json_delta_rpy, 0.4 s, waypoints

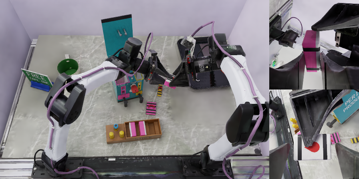R 295 -159 256, 10 91 -41, 83 -31 -47, 87. L 296 -138 242, -17 -96 -24, 40 -29 87, 26. Camera -174 22 975, 50 -3 -87, -2 -100 3

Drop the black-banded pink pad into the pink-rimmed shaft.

{"right": {"position": {"x": 0.0, "y": 0.1, "z": -3.3}, "rotation": {"roll": -0.2, "pitch": 0.3, "yaw": -0.2}, "grip": 0.97}, "left": {"position": {"x": 0.0, "y": 0.1, "z": -0.2}, "grip": 0.00}}
